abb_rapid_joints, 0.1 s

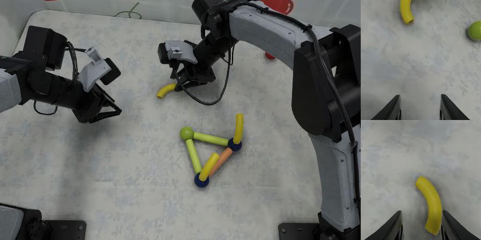R joints 29 133 107 -56 -40 -73, 363 15 56, -22 62 -75, 96 28 -5, 36. L joints -11 85 50 -36 34 32, 278 162 87, 16 -60 -78, -77 -57 28, 36. Camera -20 -1 678, 41 1 -91, 1 -100 -1
T_ROB_R: MoveAbsJ [28.9,132.7,106.6,-55.6,-40.4,-73.4], vmax, fine, tool0;
T_ROB_R: g_MoveTo 36.4;
T_ROB_L: MoveAbsJ [-10.7,84.8,49.9,-36.3,34.0,31.8], vmax, fine, tool0;
T_ROB_L: g_MoveTo 35.8;

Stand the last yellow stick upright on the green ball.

T_ROB_R: MoveAbsJ [28.1,137.9,114.9,-61.9,-44.2,-80.6], vmax, fine, tool0;
T_ROB_R: g_MoveTo 36.7;
T_ROB_L: MoveAbsJ [-7.6,84.3,49.2,-32.1,40.5,42.0], vmax, fine, tool0;
T_ROB_L: g_MoveTo 36.3;
